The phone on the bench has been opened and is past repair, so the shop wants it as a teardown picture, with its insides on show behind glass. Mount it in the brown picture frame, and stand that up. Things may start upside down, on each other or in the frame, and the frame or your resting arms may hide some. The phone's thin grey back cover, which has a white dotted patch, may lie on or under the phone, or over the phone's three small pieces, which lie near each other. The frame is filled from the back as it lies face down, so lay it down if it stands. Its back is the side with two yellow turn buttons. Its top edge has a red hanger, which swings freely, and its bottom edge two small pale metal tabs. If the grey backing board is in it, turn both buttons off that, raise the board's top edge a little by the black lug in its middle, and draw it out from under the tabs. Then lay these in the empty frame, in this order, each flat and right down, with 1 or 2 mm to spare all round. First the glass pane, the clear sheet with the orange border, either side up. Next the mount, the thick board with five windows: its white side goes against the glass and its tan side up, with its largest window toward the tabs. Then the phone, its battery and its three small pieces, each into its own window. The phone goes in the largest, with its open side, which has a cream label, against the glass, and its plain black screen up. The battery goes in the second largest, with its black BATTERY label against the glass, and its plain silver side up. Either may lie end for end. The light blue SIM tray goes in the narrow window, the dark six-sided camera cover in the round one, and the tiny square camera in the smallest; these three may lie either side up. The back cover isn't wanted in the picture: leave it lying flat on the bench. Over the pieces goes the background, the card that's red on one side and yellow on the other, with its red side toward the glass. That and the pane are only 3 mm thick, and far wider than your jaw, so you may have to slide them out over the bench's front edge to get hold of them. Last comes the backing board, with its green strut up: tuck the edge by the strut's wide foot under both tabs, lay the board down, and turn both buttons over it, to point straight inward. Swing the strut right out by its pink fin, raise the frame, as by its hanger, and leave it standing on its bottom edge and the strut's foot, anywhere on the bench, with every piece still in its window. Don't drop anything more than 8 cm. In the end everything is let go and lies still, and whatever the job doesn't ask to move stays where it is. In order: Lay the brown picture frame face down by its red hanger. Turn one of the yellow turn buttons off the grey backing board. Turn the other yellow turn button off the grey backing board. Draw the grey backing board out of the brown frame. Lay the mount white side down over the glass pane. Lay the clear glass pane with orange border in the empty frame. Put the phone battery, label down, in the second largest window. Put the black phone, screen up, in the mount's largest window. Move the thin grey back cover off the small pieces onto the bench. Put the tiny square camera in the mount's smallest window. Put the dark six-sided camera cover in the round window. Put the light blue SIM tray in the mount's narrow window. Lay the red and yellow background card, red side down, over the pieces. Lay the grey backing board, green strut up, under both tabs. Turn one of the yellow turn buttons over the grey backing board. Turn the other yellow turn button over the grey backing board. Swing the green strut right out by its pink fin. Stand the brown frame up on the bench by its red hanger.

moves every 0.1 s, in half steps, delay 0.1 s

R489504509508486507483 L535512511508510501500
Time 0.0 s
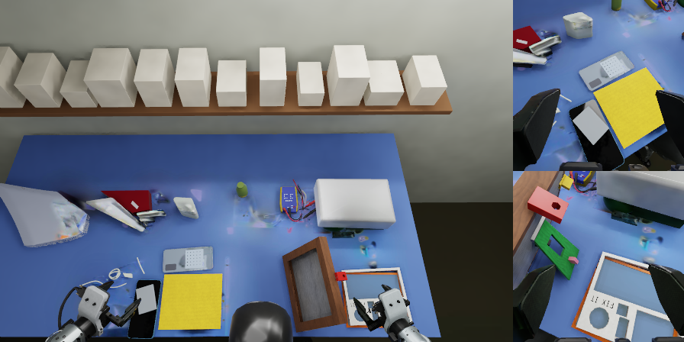C563 R573738279468560573593503538082e575734216 L420720276542557570588494452082e429709212

R476508520517472511483 L571526521516518499500
R468510526523462516472 L604532530522528498493
R464510527523458514480e492512503 L614530533520532496493
R464510527523458514472e498504504 L616522531521534494493
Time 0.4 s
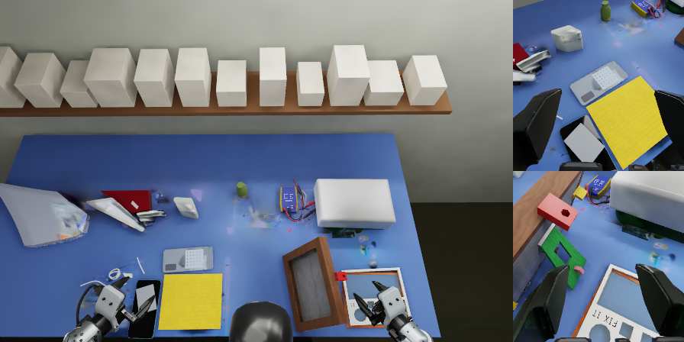C563 R570739282451549572584505554049e573737218 L432724281550548572582500443076e430715211

R462510527525458516481 L618516531519534489500
R464508527527458516472 L618510529517536485495
R464508525527458516481 L618504527515538483500
R464506521523462514477e508500525 L619498523513540483494
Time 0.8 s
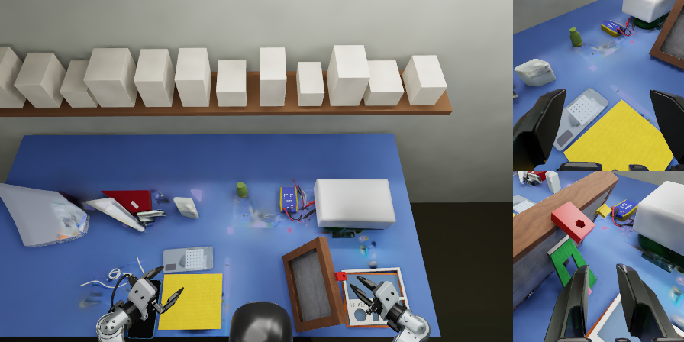C563 R564741287431533564569503572014e573738221 L451726287567536565569502428070e430721215

R465504515519466512486e513494519 L621494521510542481500
R461492507511478509500 L621492519504542480494
R462482503508490505500 L619492517500540480500
R468476498504496500500 L618492511493538481494
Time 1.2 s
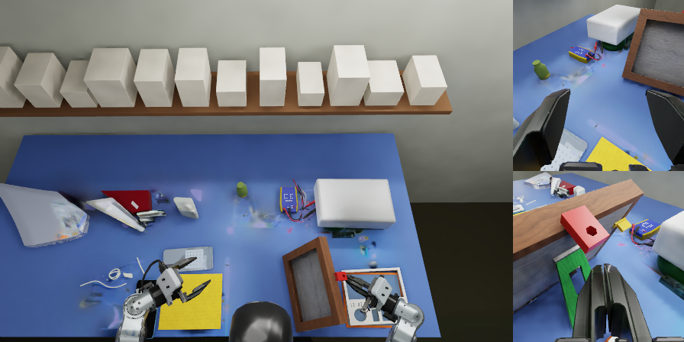C563 R559742289421525556558501581000e574738223 L471724291583526549551501414063e427722225

R474474496e516476479 L616494509489534483500
R490474499e523468484 L616496503485528489493
R498470502 L614500501484524495495
R504466504506498502500 L613502495484520499494e507442591
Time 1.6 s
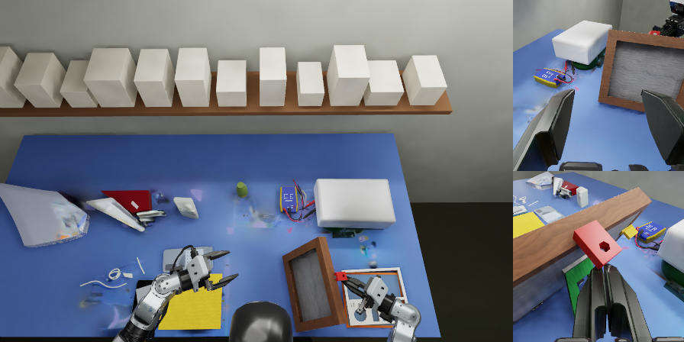C563 R556739288421525556558501582000e576735221 L491722294592522532534497406055e425718241

R510470503 L611506490486518503500e520482600
R508468503e520472498 L608512484486516505500
R506466502e520468496 L608520478485516511500
R498464502 L604516478489514515500
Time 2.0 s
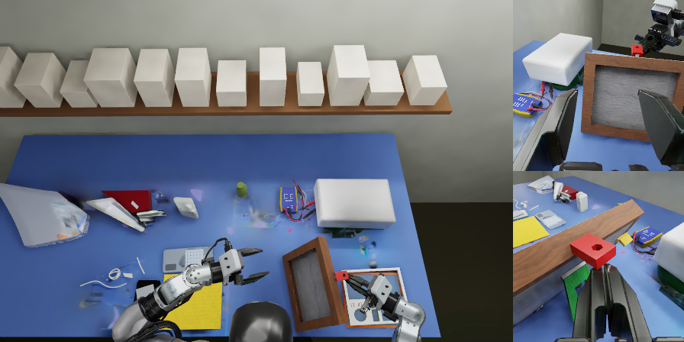C563 R558735288421526556558501581000e578732221 L511718293595522521523495403051e431715260

R494466502 L604506482493514515500
R492468499 L601504488495510516500
R488468499 L601502490497508516500
R484470499e511476493 L597508491499504518500
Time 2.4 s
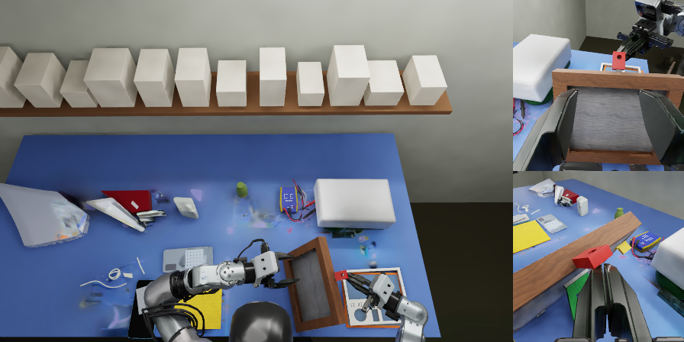C563 R557731288421524556558502581000e580729220 L530717289595528511513495401051e447717276

R482472497e511476491 L593510493498502520500e610484551
R486478499 L583516496500498522500e606484536
R490482499506498500500 L576514500504496522500
R518488501 L546508506507494517500
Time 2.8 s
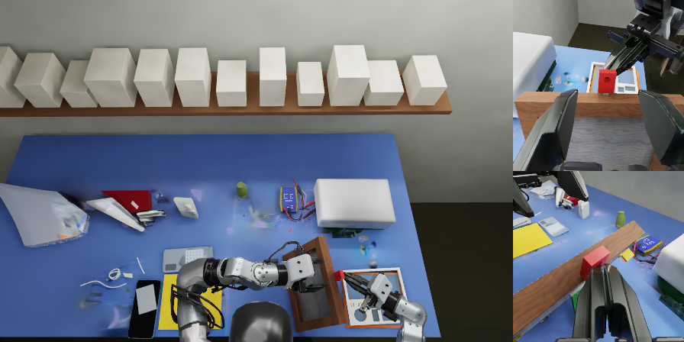C563 R555729288421525556558501581000e581726219 L546719287592539509512495401051e463715284

R540490501 L526504504505496508500
R560492501 L506498502
R564494501 L506492496
R564492501e517472515 L504488498e514506499
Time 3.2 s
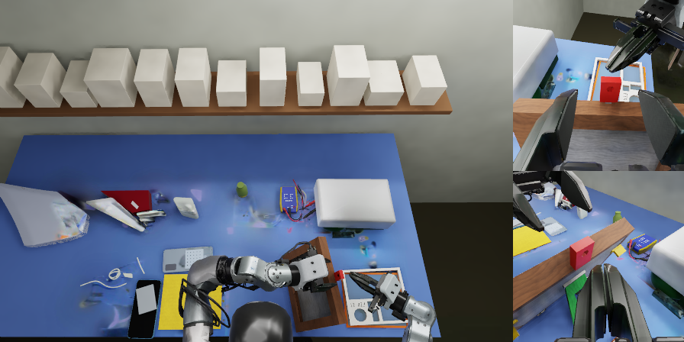C563 R563729288421524556558502581000e582725221 L549721287590543512515496401051e469714285

R564492501e519468517 L504488498e514508499
R542492501 L502486502
R520490502 L500486502506500498500
R502490500 L502488500
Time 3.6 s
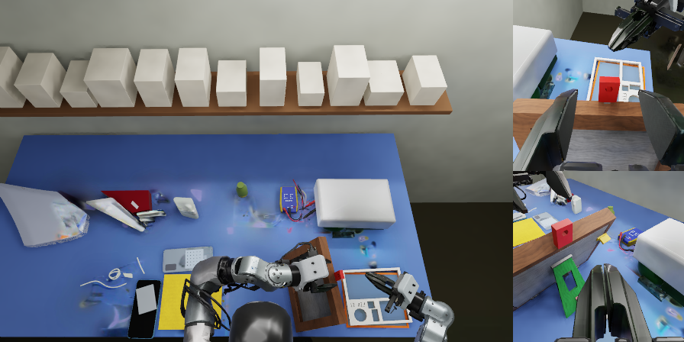C563 R572729288421525557559502581000e584722223 L549721287590543511514495401051e470715285

R498488500 L502488498
R498488502 L502488498
R498488502 L502488498
R498488502 L502488498
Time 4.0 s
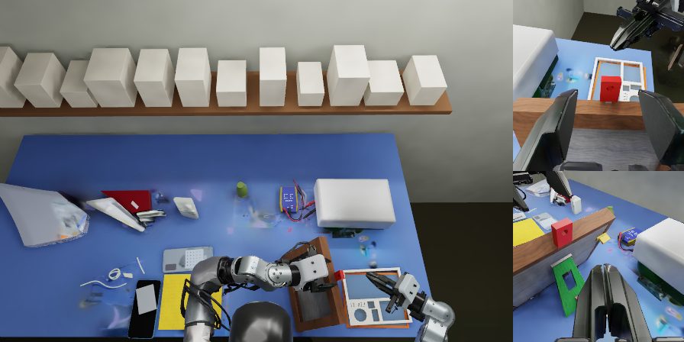C563 R572729288421525557559502581000e584722223 L549721287590543512515495401051e470715285

R498488502 L502488498
R498488502 L502488498
R498490500 L502488498
R500492500 L502488498
R500494500 L502490498
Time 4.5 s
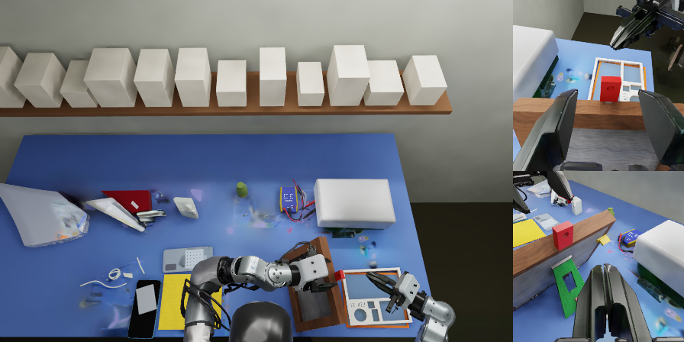C563 R571728288421524556558501581000e584722223 L549721287590542512515496401051e470715285

L502492498
L502496498
hold
hold
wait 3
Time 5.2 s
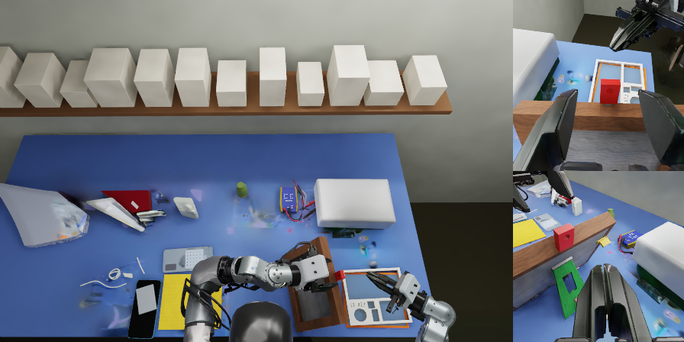C563 R571728288421524556558500581000e584722223 L549720287590542512515497401051e471715285

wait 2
L510510501500500502500
L522522502500500504500
L530532504500500506500
L530534504500500506500
L529536508499498508500
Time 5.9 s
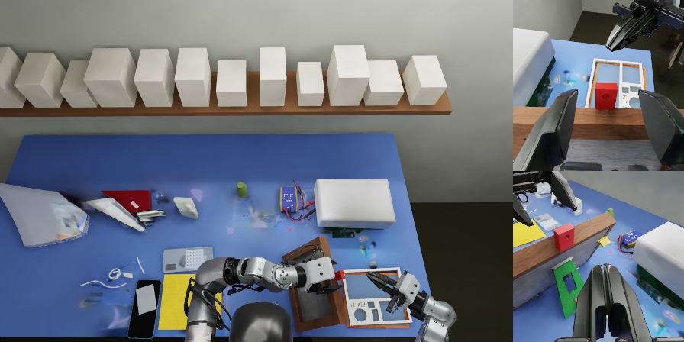C563 R571728288421524556558500581000e584722223 L554724287589544511514497401051e474716285

L530534506502498506500
L520524506e520512496
L508512503
L500506504500498502460
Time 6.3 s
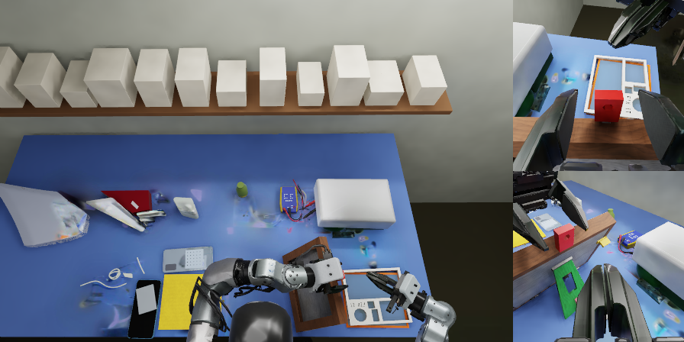C563 R571728288421524556558500581000e584722223 L558728287588547512514498401051e478717284

L498502504500498500460
L498502502498500500463
L500500500498500500480
L500500500498500500479
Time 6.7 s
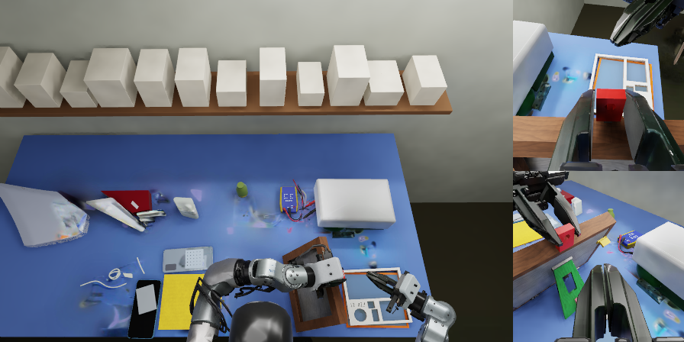C563 R571728288421524556558500581000e584722223 L558728288587547512515498401022e478717284

L500500502500500500479
hold
hold
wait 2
L472490496
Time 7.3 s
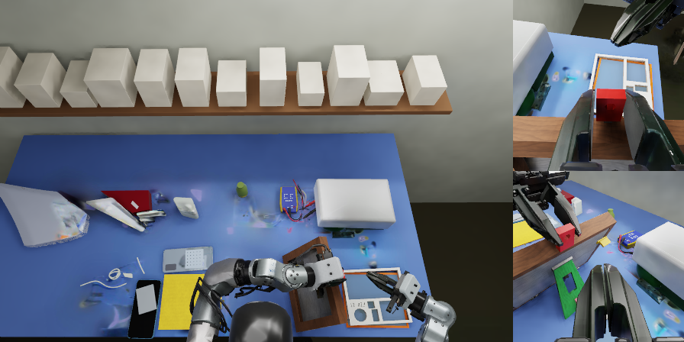C563 R571728288421524556558500581000e584722223 L558728288587547512515498401022e476717284

L444480492500500496490
L423476486
L421480480500502494490
L419486480e439522489
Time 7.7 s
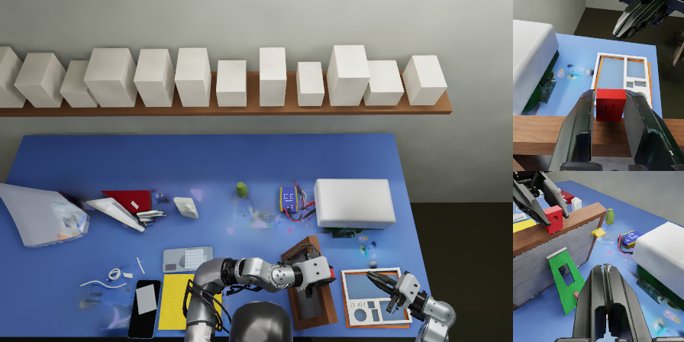C563 R571728288421524556558500581000e584722223 L547724287589544513515498401022e468718284

L419492480500502496490e437524485
L417496480
L415500479500504498490
L417504480
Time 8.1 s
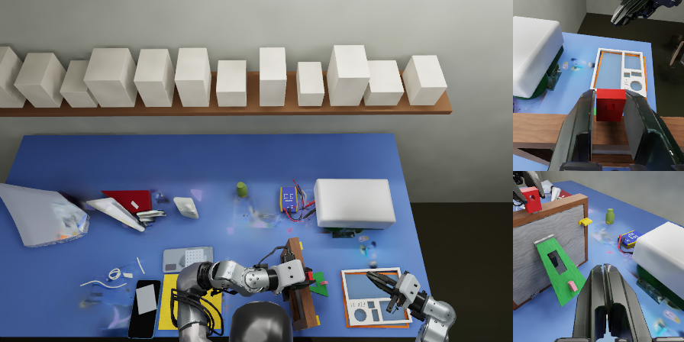C563 R571728288421524556558500581000e584722223 L533722285590541513515498401022e456721280

L417506480498504496490
L417514482498506498490
L417518484500506498490
L419524484500508500490
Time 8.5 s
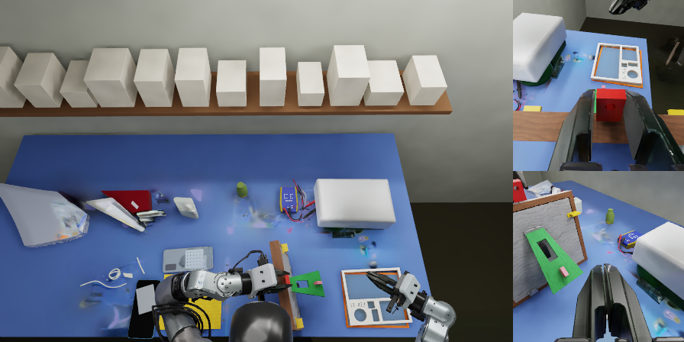C563 R571728288421524556558500581000e584722223 L518722283592537512514497401022e443725271

L419528486500508500490e444532419
L421536490500508500490e453536412
L420540492500506500490
L426548496502506500490
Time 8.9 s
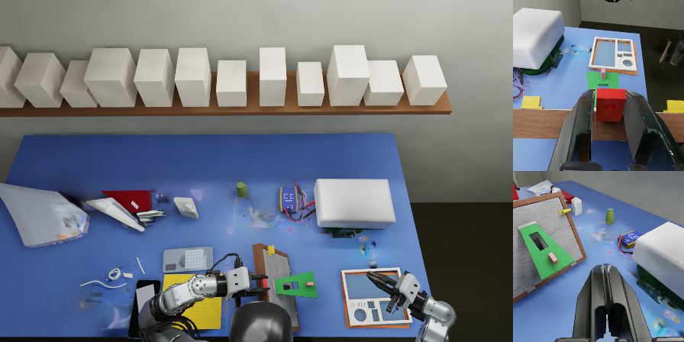C563 R571728288421524556558500581000e584722223 L505726281594533509510496401022e435731257

L428554498502506502490
L434558501502506500490
L440554501504508496490
L448560504504508496490
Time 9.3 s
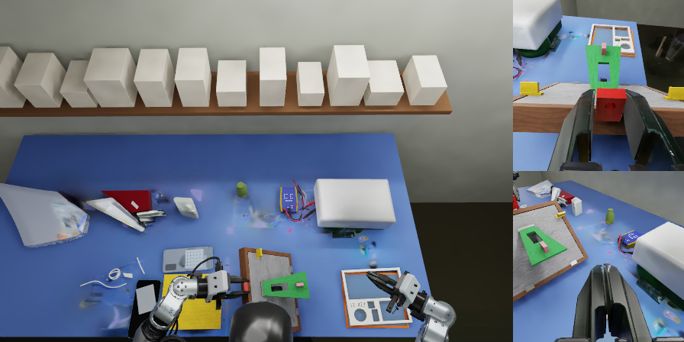C563 R571728288421524556558500581000e584722223 L493736281594532506508495400022e433736242

L451568506502506498490
L461576507502508496490
L465580505500508496490
L476582502500506496490e507508488
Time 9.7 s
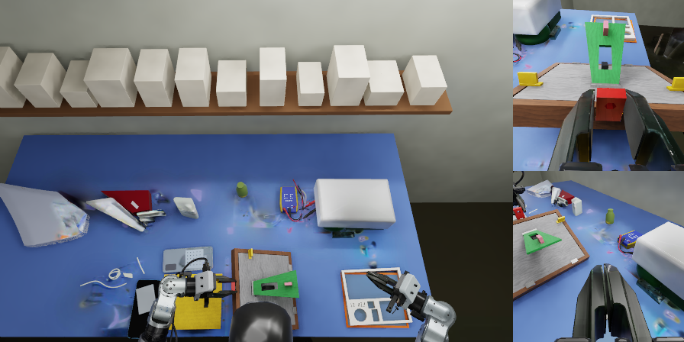C563 R571728288421524556558500581000e584722223 L485747283595530503504497400022e434740236

L480582496498506498490e503504492
L487570493498504498490
L491558491498504496490
L495548490
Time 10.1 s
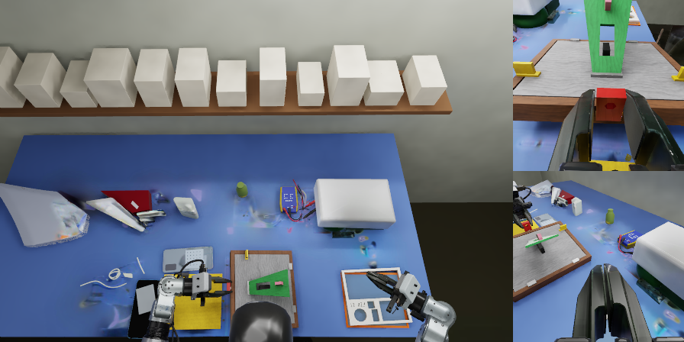C563 R571728288421524556558500581000e584722223 L481760284596529503504497400022e436741235

L497542490498504496490e498498504
L499536490e492492505
L499528490498504496490
L503516490498502494490
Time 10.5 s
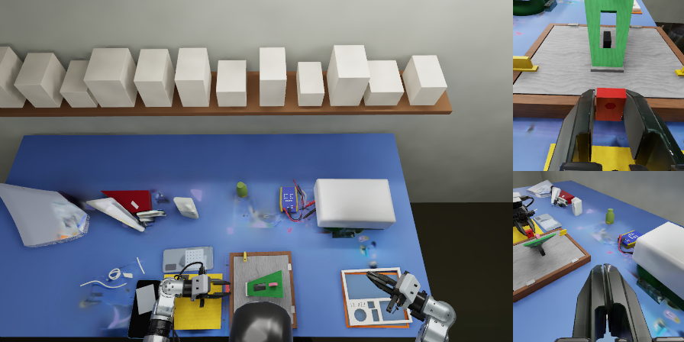C563 R571728288421524556558500581000e584722223 L480767284596529502503497400022e436742236

L503508490
L505502490
L505502490e490490499
L505502490e490490499
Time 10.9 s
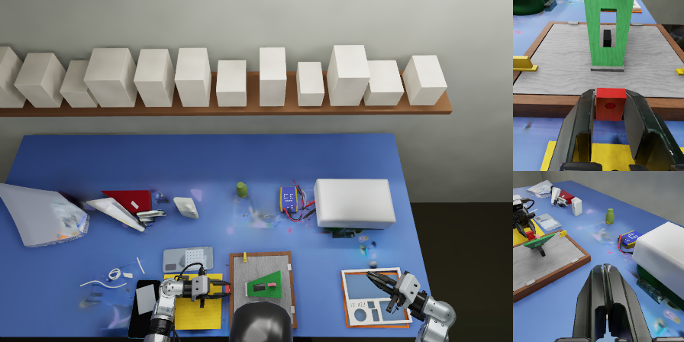C563 R571728288421524556558500581000e584722223 L480767284596528502503498400022e437742237

L503502488
L503502490
L503502490
L503502490
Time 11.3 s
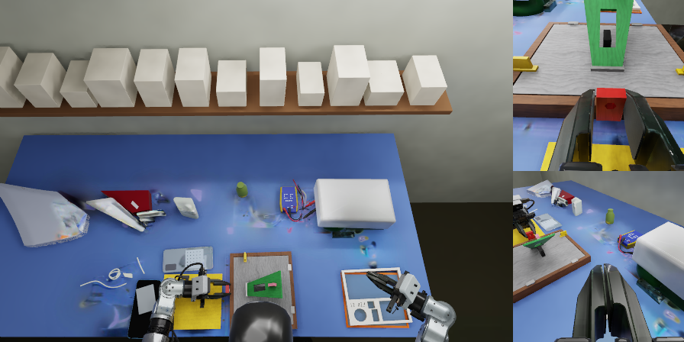C563 R571728288421524556558500581000e584722223 L480767284596527502503498400022e436741237

L503502490
L503504490
L503502490
L503502492
L503502492
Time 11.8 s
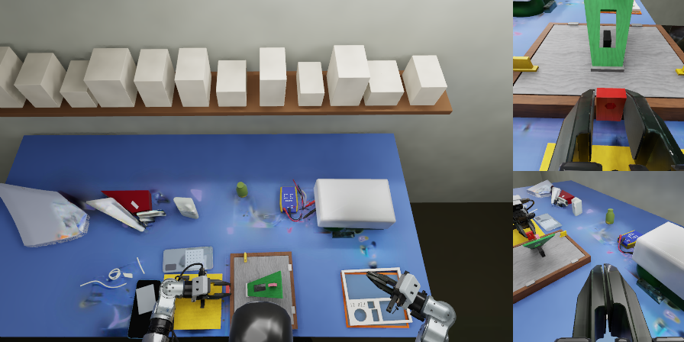C563 R571728288421524556558500581000e584722223 L481767284596527502503498400022e436741237

L501502492
L501502492
L501502492
L501502492
L501502492
L501502492
L501502492
L500502494
L500502494
L500502496
L500502496
L500502496
L500502496
L500502496
L500502496
L500502496
L500502496
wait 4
R458508527512488481500 L500502500498500500514
R413516556523474462500
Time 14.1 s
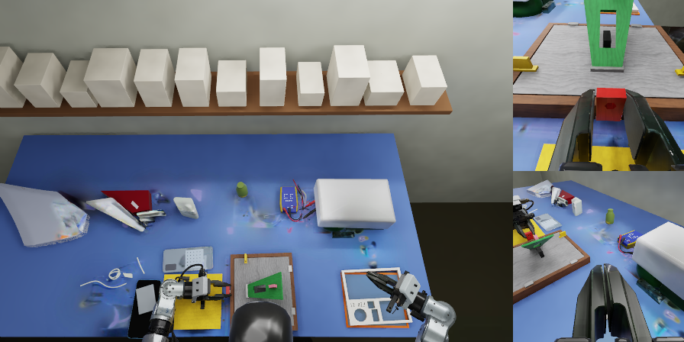C563 R570728289420524556557498582000e584722225 L481767283596526501502497400023e436741236

R377526561536464449500 L500502500500500500521
R368536548542462447500 L499498510504496500511
R374540524552460452500 L479484512506496500506e481476507
R379542507558458456500 L461470513506496500500e471464506
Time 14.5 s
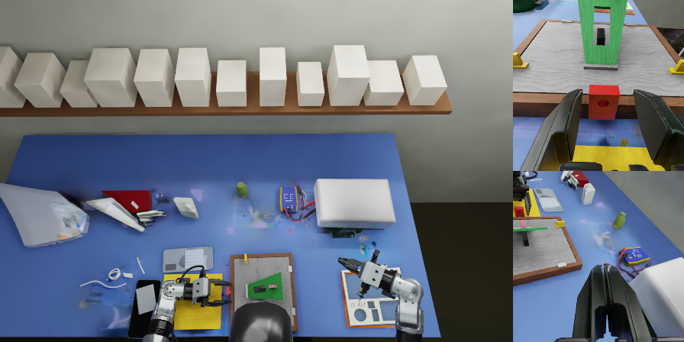C563 R549732299418536545531462587000e584725233 L480768281596527498499493400044e434739236

R392538490555450458500 L444460522506490504500
R401532480554444456500 L445462532504486506500
R413528477544438453500 L434468551502478520500
R422526472536434453500 L431474563502472528500
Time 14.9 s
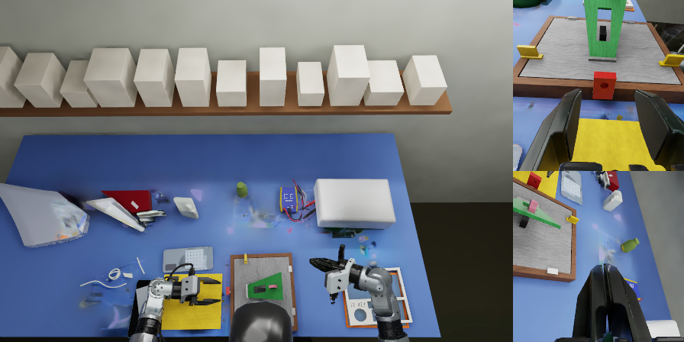C563 R533737297416544532492432573000e582728240 L470763283594534501504492400044e430732237

R430524471528434448500 L426476573501468534495
R440524469524436446500 L426476575501468534495
R445522462520436443500e490454575 L424476574501468536494e486448527
R445520456516434443500e484448577 L422478574501468536500e490450529
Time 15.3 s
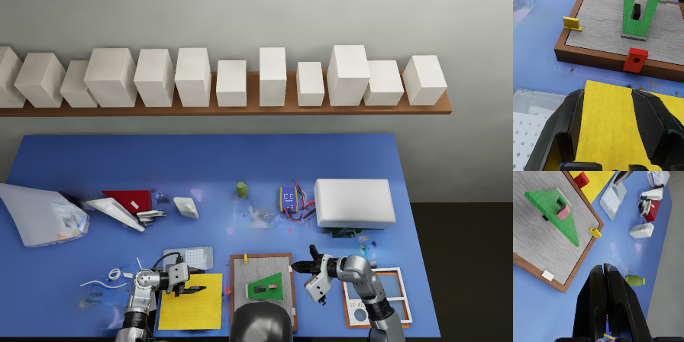C563 R522738293425565510446430547000e579725253 L458761292584554512520491403039e427724241

R450528442512434443500 L422480570499468536500
R451532434508434442500 L422484570499468536500
R469538433507440440500 L442490548502476526500
R485536439509444438500e461440559 L466494527503486514500
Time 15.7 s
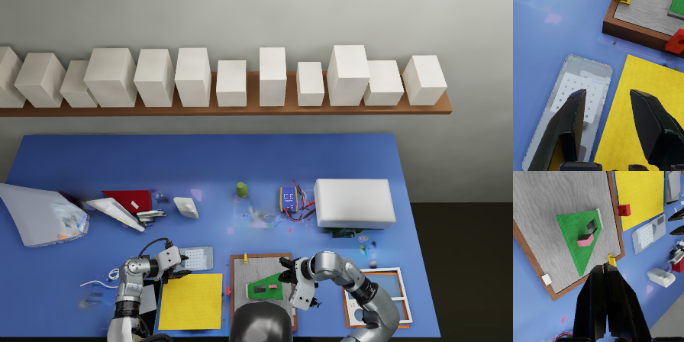C563 R515741284451587492413452513000e575717265 L447759302569569522536493407037e426719245

R499530456505466456500 L485494515506494504500
R502524470500484478500 L489488517508496505500
R499514484494498496500 L493486517510496503500
R496504496e502486502 L493486517510496503500
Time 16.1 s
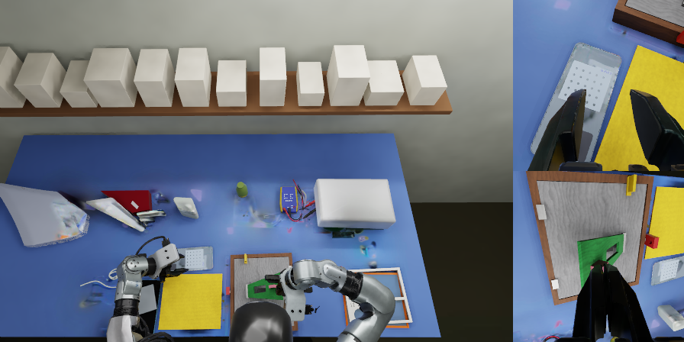C563 R516744279470595488405469498000e572711270 L446760301568571521538492408037e426718246

R496500502e500486502 L493486517510496503500
L494484520512498503500
R494498498 L492484519512498503500
R494498500 L494484520512498503500
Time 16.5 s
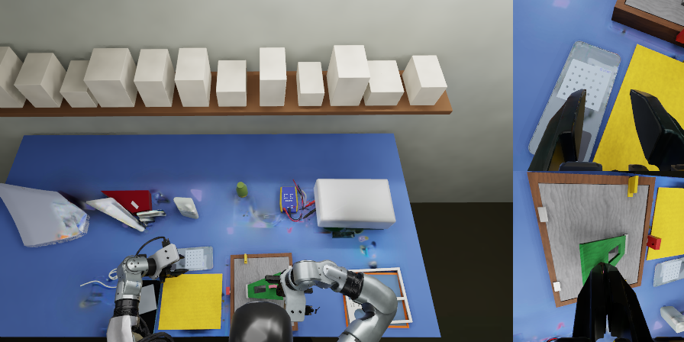C563 R516745279470595488405470499000e572710270 L446760301568571521538491408037e426718246

R494498500 L492484519512496503500
R494498502 L492484519512496503500
R494498502 L494484520510498503500
R494498502 L494482520510498501500
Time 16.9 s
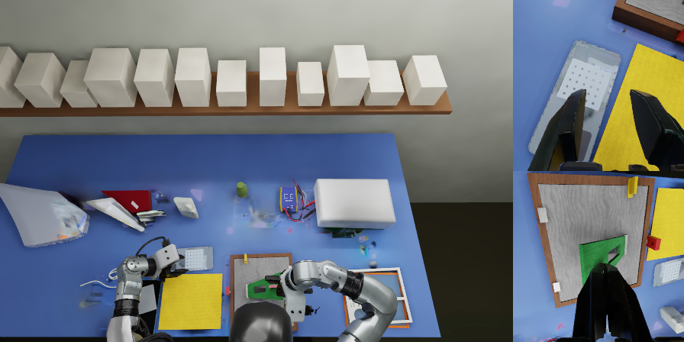C563 R516745279470595488405469499000e572710270 L446760301567571521538492408037e426718246

R494498502 L492484519510496503500
R494498502 L493488515510496503500
R496498502 L493488517510496503500
L492484519512496501500
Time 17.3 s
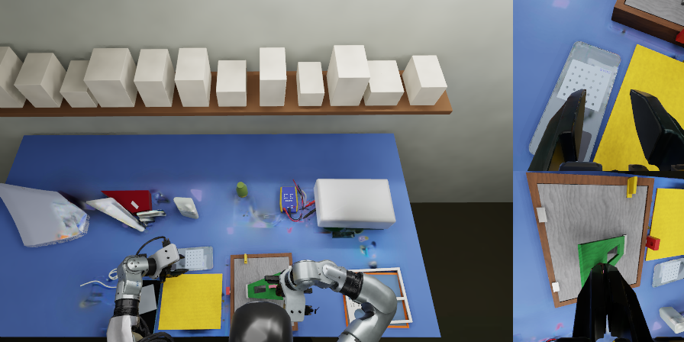C563 R516744279470595488405469499000e572710270 L446760301567571521537491408037e426718246

L494482520512498501500
L494482520512496501500
L492484519512496503500
L492484519512496503500
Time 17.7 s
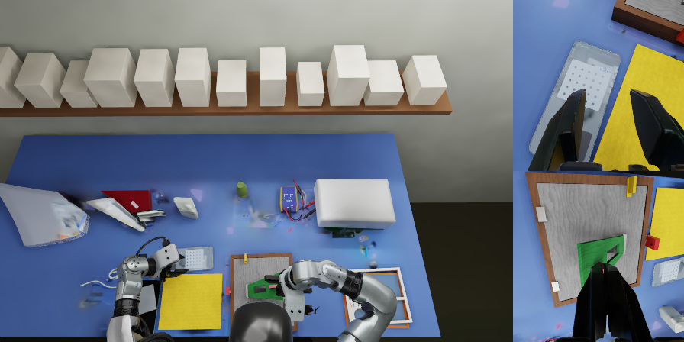C563 R516744279470595488405469499000e572710270 L446760301567571521538491408037e426718246

L494482520512498501500
L494482520510498501500
R494520498 L494482520510496501500
R490540497 L494484520510496503500
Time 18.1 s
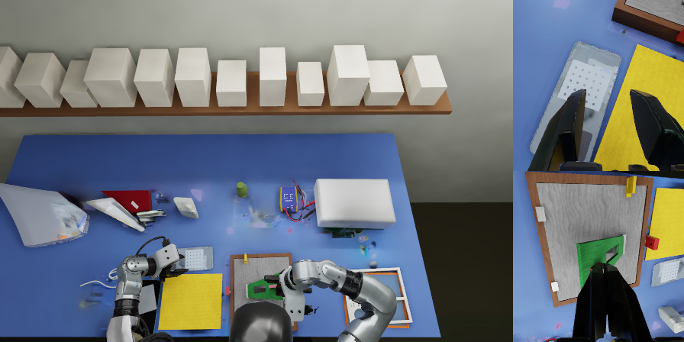C563 R515745278469594487405469498000e572710270 L446759301568571521537492407037e426718246

R492556499 L493486517510496503500
R496558502e500506498 L495486518510498503500
R510552503e509496493 L495486518510498501500
R522550502 L493486517512498503500
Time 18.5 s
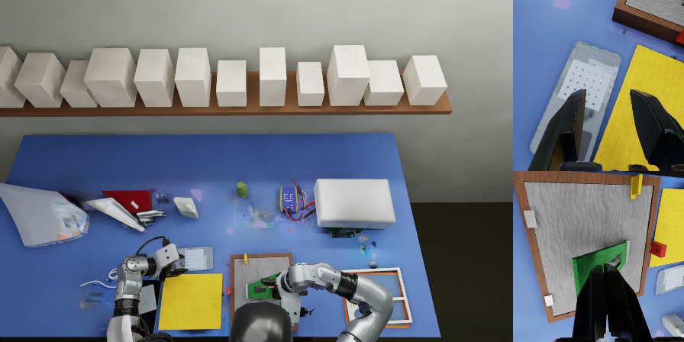C563 R514754278469594488405468498000e572713270 L446760301567571521537491408037e426718246

R526548500 L492486519512496503500
R526548502 L492486519512496503500
R526548504 L492484519512496501500
R524550504 L494484520510496501500
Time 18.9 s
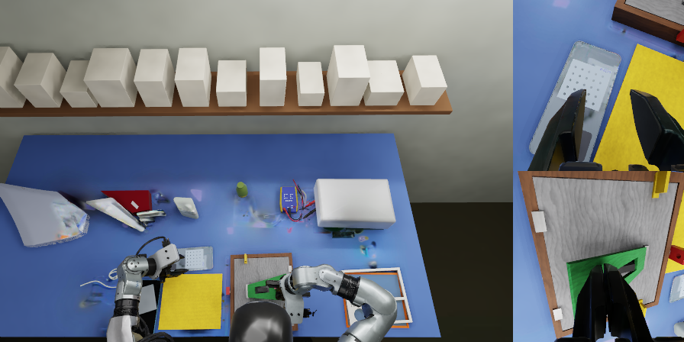C563 R517762278468594487405468499000e574715268 L446760301567571521537492408037e426718246

R520550504 L494484520510496501500
R518548503 L494484520510496501500
R512540501 L493484517510496503500
R506534498 L494484520512496503500
